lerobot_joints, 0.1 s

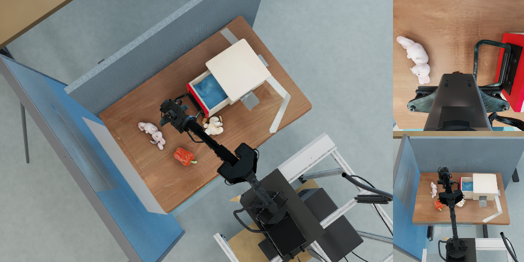R joints 15 30 -11 1 69 13, 390 100 69, 1 0 -100, 4 -100 0, 0. Camera 141 162 1416, 13 -7 -99, -53 -85 -1
{"j1.pos": 15.1, "j2.pos": 30.2, "j3.pos": -10.6, "j4.pos": 1.1, "j5.pos": 68.6, "j6.pos": 12.7, "grip.pos": 0}

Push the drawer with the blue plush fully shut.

{"j1.pos": 14.1, "j2.pos": 31.9, "j3.pos": -8.7, "j4.pos": 1.3, "j5.pos": 64.8, "j6.pos": 11.5, "grip.pos": 0}
